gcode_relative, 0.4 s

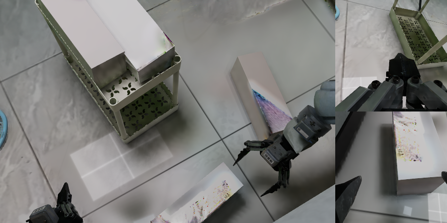R 185 -214 129, -12 76 -64, 99 16 1, 100. L 378 179 218, 81 -36 -47, -19 -91 38, 0. Camera 118 57 1185, 29 -17 -94, -50 -87 0

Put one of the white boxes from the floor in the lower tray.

T1 G91 G1 X19.9 Y-15.5 Z-1.6 A2.1 B0.5 C-0.1 S101.4
